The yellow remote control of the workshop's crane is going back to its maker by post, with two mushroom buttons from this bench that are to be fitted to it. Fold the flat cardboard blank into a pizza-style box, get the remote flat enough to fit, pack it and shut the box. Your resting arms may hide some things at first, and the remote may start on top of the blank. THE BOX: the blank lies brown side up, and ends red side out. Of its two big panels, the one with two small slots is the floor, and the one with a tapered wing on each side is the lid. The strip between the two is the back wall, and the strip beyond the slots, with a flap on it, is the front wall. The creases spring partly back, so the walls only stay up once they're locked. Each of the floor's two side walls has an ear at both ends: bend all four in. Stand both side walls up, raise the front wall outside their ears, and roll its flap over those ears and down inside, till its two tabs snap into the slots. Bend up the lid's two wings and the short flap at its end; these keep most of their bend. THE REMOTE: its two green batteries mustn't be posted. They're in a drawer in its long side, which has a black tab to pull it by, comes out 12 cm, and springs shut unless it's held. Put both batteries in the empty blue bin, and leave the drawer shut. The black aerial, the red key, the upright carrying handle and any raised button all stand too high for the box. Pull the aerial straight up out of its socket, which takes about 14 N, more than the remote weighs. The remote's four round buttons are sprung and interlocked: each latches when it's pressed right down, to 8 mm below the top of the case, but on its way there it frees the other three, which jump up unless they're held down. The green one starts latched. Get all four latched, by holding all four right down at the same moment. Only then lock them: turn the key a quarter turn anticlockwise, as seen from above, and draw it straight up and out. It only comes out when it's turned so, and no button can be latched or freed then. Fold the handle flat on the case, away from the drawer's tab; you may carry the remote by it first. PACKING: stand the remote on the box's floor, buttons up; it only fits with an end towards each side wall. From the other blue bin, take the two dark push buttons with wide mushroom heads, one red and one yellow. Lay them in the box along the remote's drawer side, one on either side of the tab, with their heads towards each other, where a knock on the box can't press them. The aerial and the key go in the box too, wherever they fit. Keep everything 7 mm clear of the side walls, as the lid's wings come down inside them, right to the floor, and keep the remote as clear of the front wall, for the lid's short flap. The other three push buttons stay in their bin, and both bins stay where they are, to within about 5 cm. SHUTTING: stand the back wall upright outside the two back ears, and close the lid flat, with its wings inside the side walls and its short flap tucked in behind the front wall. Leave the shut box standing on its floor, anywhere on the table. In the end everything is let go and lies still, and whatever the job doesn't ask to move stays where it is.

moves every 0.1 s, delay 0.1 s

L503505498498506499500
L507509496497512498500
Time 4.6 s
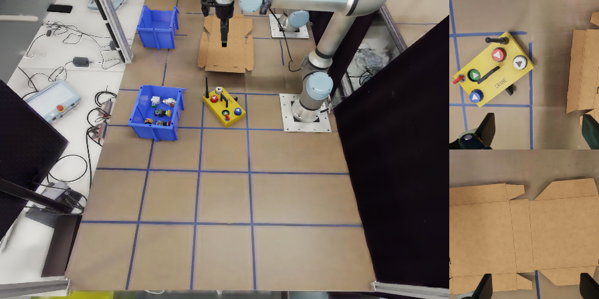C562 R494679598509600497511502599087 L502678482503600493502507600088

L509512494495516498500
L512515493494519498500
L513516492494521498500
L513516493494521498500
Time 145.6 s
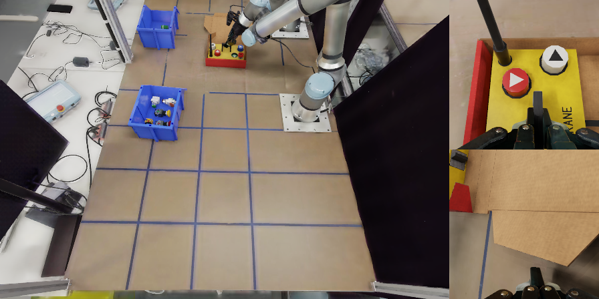C562 R557751631481568429488570570000 L505734549450586502504500600010

R480488501
R478484502
R477481501
R477483501
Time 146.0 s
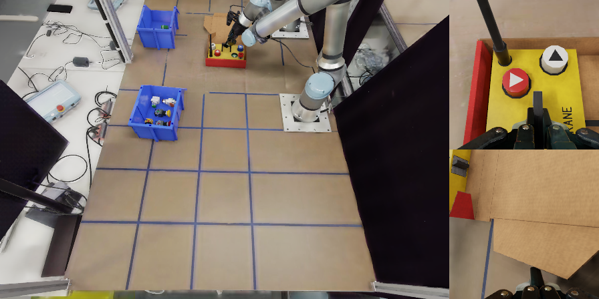C562 R553749631481567429488570570000 L505734548450586502504500600010

R476485501
R480489501
R479492501
R479495502
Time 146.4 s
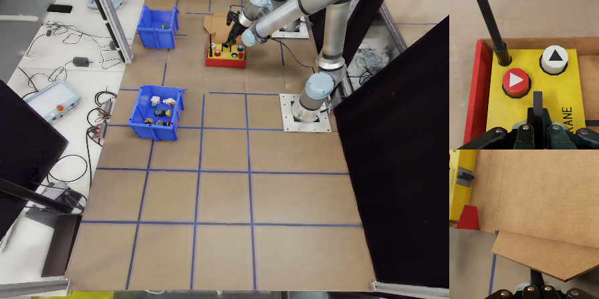C562 R547745631481568429488570570000 L505734548450586502504500600010

R481497501
R480499502
R479501502
R482501501
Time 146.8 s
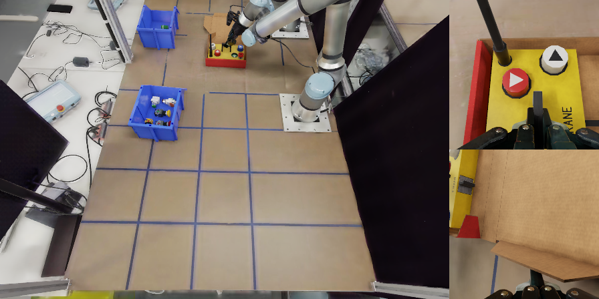C562 R543744631481568429488570570000 L505734548450586502504500600010

R492495501
R502489500
R510468500
R516449500
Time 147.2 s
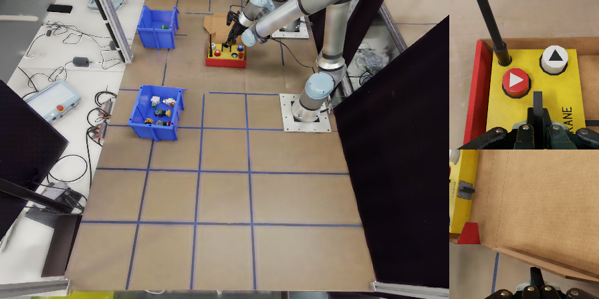C562 R541743631481567429488571570000 L505734548450586502504500600010

R514453500
R510464500
R506478500
R503489500
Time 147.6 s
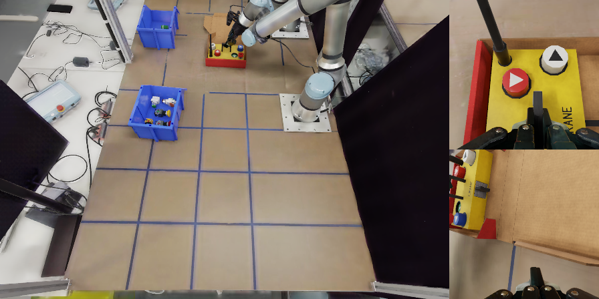C562 R544733631481567429488570570000 L505734548450586502504500600010

R501495501
R500497501
hold
hold
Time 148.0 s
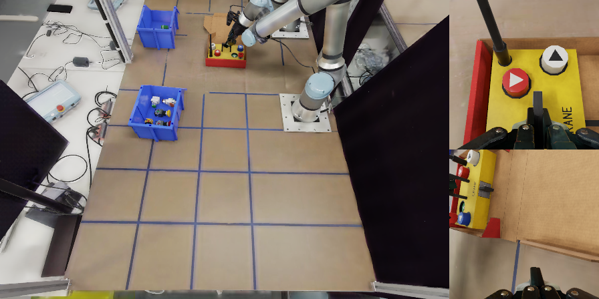C562 R544731631481567429488570570000 L505734548450586502504500600010

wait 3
R499501501501499500500
R498500505502498497500
R495499512503496493500
R490498520506494487500
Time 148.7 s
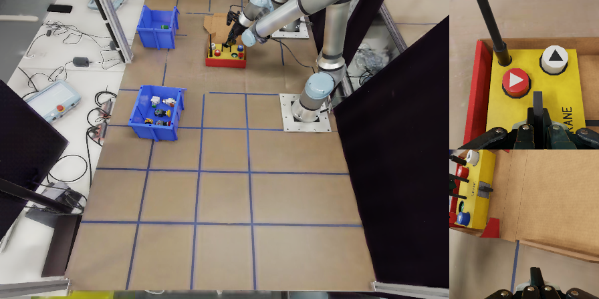C562 R544731632482568429488570570000 L505734548450586502504500600010

R482498528509493483500
R471498535512492479500
R458500539517492476500
R442502540521492475500
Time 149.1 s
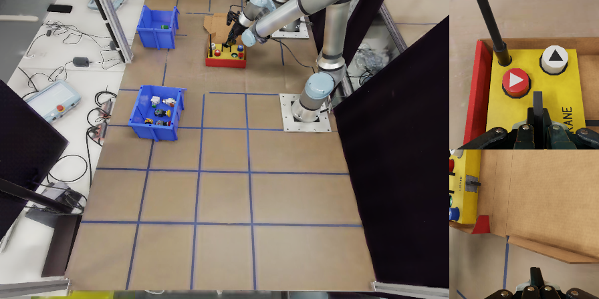C562 R540731638495574433492566574000 L505734548450586502504500600010

R425505538525493476500
R408508531529494478500
R393511521531496482500
R382514507533497486500
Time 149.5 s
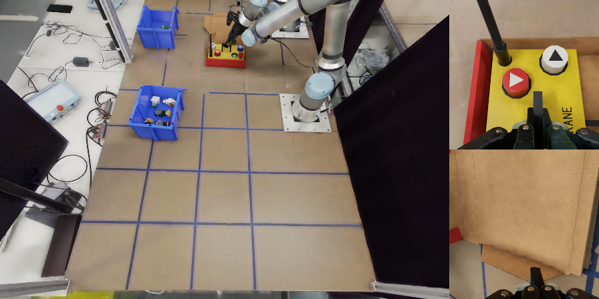C562 R524731648515585449499551586000 L505734548450586502504500600010

R375516492534499490500
R373518477533500494500
R403514477525501497500
R408515468522501500500
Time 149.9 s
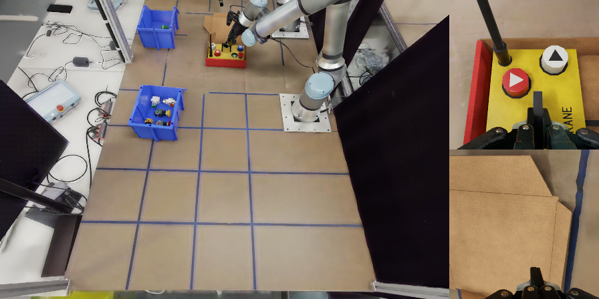C562 R495735648525593474502526597000 L505734548450586502504500600010

R416514462520502503500
R420514458518502504500
R430513459516502504500
R447510466512502504500
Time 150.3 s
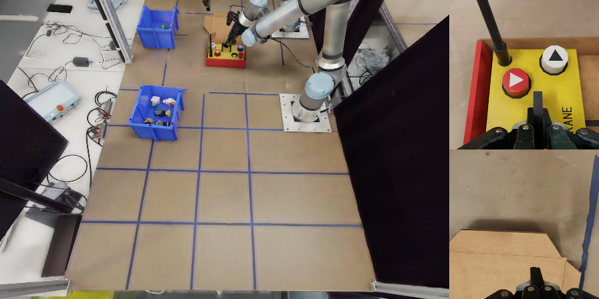C562 R472739638523597493503507600000 L505734548450586502504500600010

R465507476508501503500
R480504485505501502500
R490502492
R496501496
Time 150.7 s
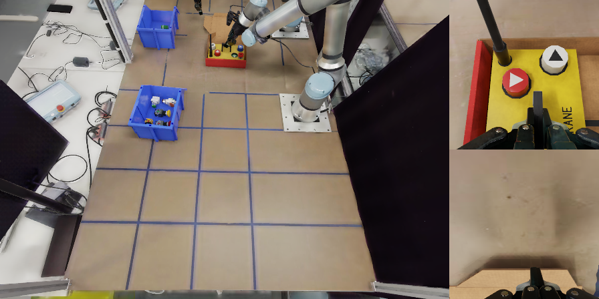C562 R464740633521598498504501600000 L505734548450586502504500600010

R498500499
R500500500
hold
hold
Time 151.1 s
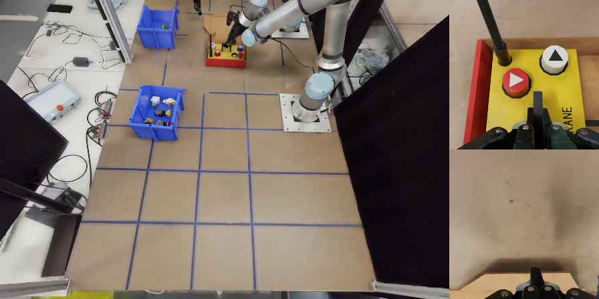C562 R463740632520598499504500600000 L505734548450586502504500600010

hold
R501506500
R501512500
R501518500
R501522500
R501524500
R501525500
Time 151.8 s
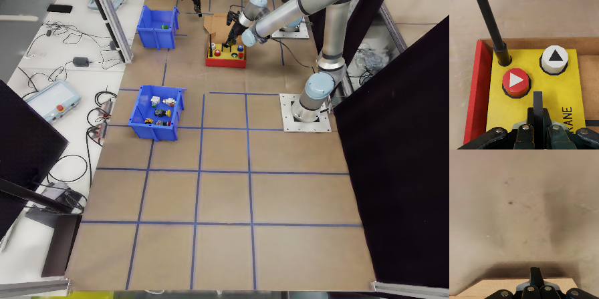C562 R463744632520598499504500600000 L505734548450586502504500600010

R501526500
R501525500
R502521500
R503516500
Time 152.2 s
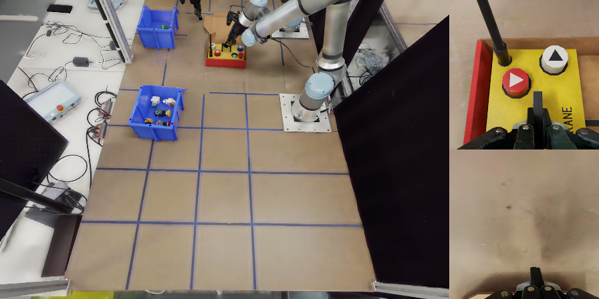C562 R463750632520598499504500600000 L505734548450586502504500600010

R508511500
R513507499
R517496499
R520486500
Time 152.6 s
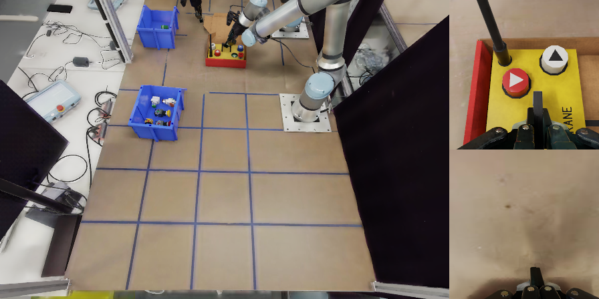C562 R465753632521598499504500600000 L505734548450586502504500600010

R521480500
R522478500
R524481500
R524484500
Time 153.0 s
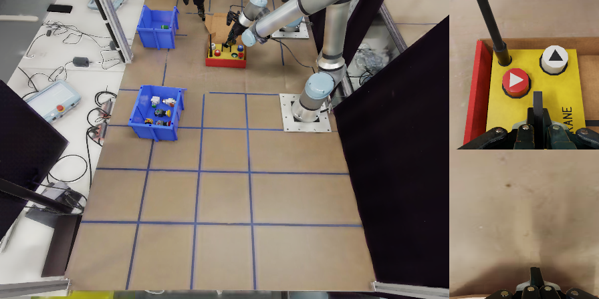C562 R470749632521598499504500600000 L505734548450586502504500600010

R520488500
R521492500
R521494500
R519496500
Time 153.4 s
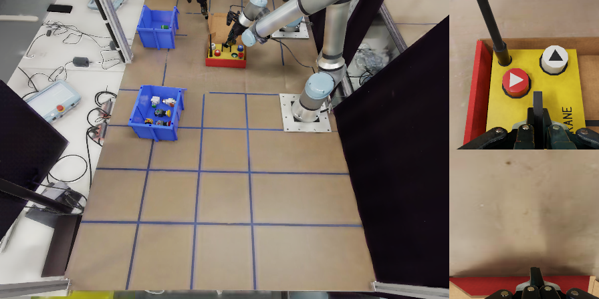C562 R475746632521598499504500600000 L505734548450586502504500600010

R520498500
R521500500
R518501500
R508495500
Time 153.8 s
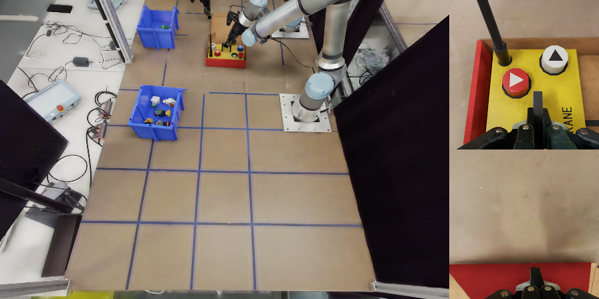C562 R479746632521598499504500600000 L505734548450586502504500600010

R497489501
R488468501
R481450502
R483443501
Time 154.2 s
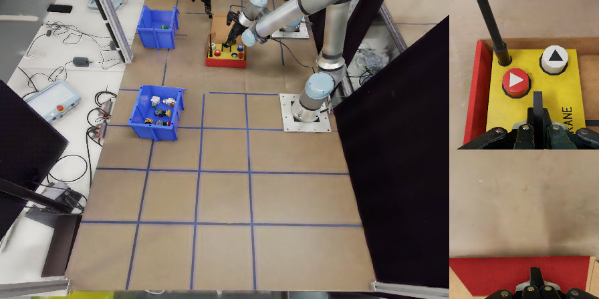C562 R480743632521598499504500600000 L505734548450586502504500600010

R488442500
R493456500
R497471500
R499483500
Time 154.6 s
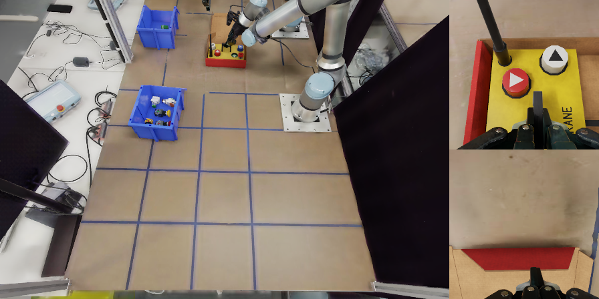C562 R477731632521598499504500600000 L505734548450586502504500600010

R499491500
R500495499
R500497499
R500498499
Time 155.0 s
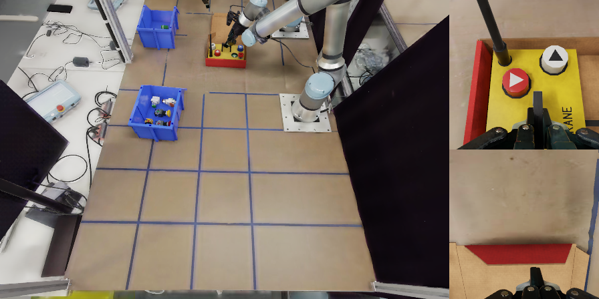C562 R476728632521598499504500600000 L505734548450586502504500600010

hold
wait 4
R501501503500502500500
R505504509500508500500
R512507517499516500500
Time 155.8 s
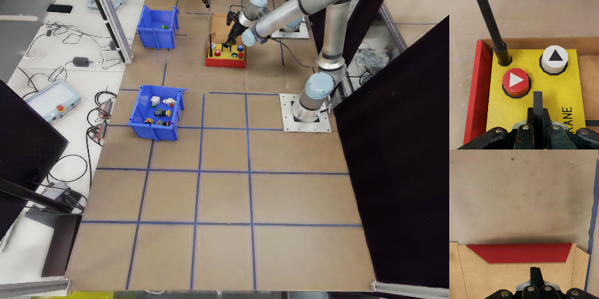C562 R476727632520598499504500600000 L505734548450586502504500600010

R520512528499527500500
R528515536498538500500
R536519543498548500500
R543521548497556499500
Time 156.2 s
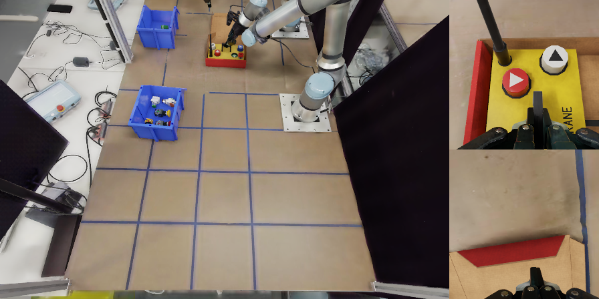C562 R480730637520598494524501597000 L505734548450586502504500600010

R549523549497562499500
R553524548496565498500
R555524545496567497500
R555523540495566496500
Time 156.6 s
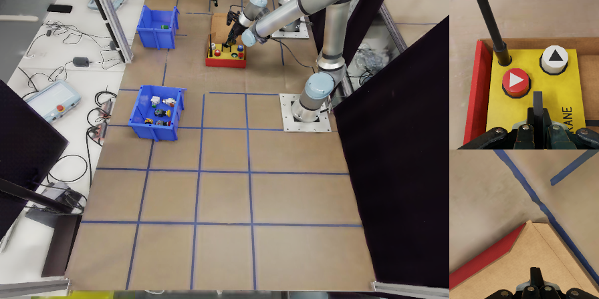C562 R491735649515597483567503574000 L505734548450586502504500600010

R552522535495564496500
R548520528494559496500
R542517523495552496500
R535514517495543497500
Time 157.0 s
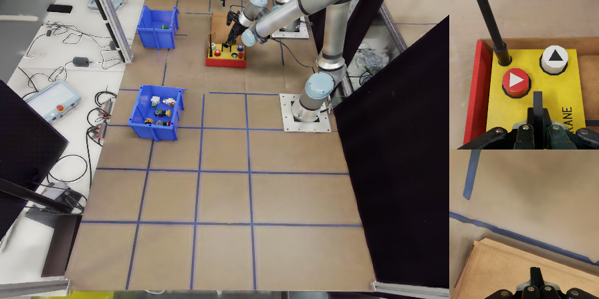C562 R504740658506596474596502529000 L505734548450586502504500600010

R526510512496532497500
R517507507497521498500
R510504504498512499500
R505503502499506499500
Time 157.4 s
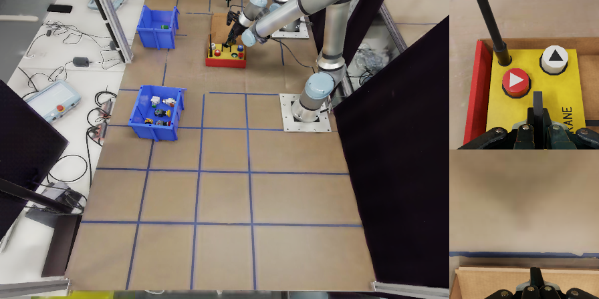C562 R510743661500595470600500500000 L505734548450586502504500600010

R503502501
hold
hold
hold
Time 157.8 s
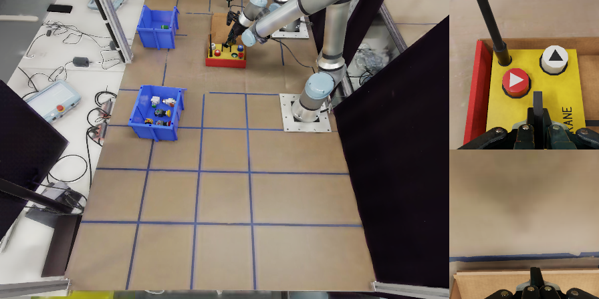C562 R511743662499595469600500496000 L505734548450586502504500600010

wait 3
R500506500
R499512499
R499517499
R500521498
R500523498
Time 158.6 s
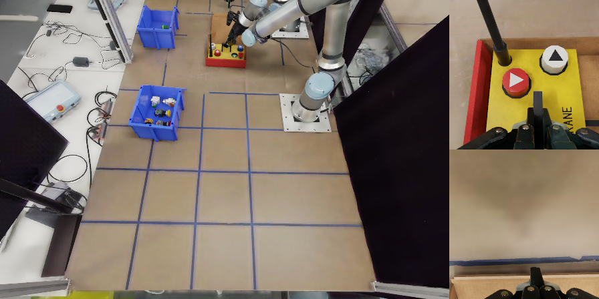C562 R511745662499595469600500496000 L505734548450586502504500600010

R500524498
R500520498
R500516497
R500512497
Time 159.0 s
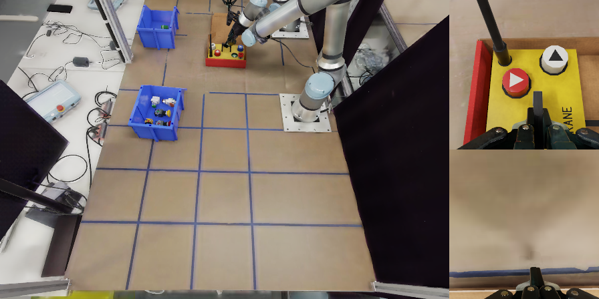C562 R511751661499595469600500496000 L505734548450586502504500600010

R499508491
R499505485
R499503484
R499499484
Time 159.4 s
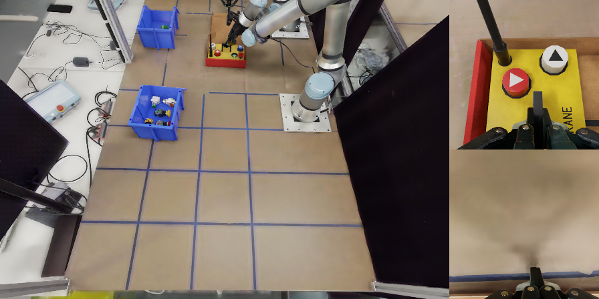C562 R511753659499595469600499496000 L505734548450586502504500600010

R499495485
R498493485
R498492484
R499493483
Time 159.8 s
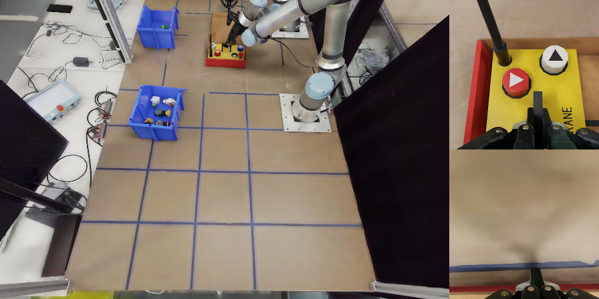C562 R511753656499595469600499496000 L505734548450586502504500600010

R499495482
R499491491
R500486500
R500465507500500501536
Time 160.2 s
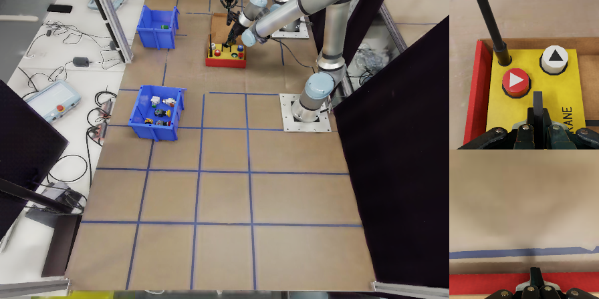C562 R511751653499595469600499496000 L505734548450586502504500600010

R500444513500500501536
R500449512500500501536
R500461509500500500536
R500476505500500500525
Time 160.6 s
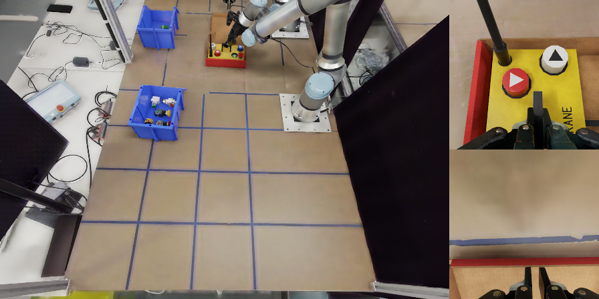C562 R511741655499595469600500496018 L505734548450586502504500600010

R499487502500500500509
R499493501
R499496501
R499498501
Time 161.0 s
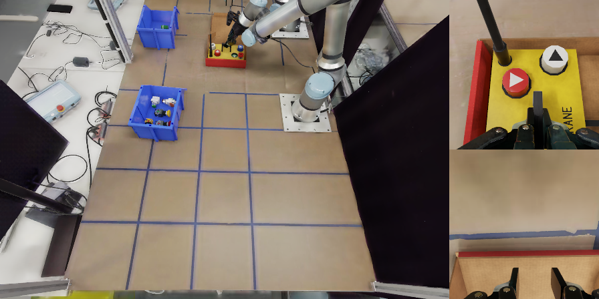C562 R511737656499595469600500496036 L505734548450586502504500600010

hold
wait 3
R495501493499500501500
R481502476496501503500
R462502447490501506500
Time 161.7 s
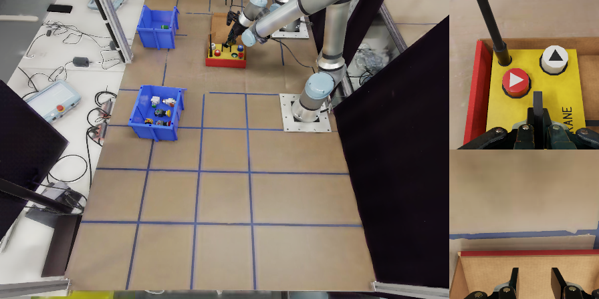C562 R510737656499595469600500496036 L505734548450586502504500600010

R443501412483502509500
R428497377475502511500
R441496394479501509500
R441491370473501508500
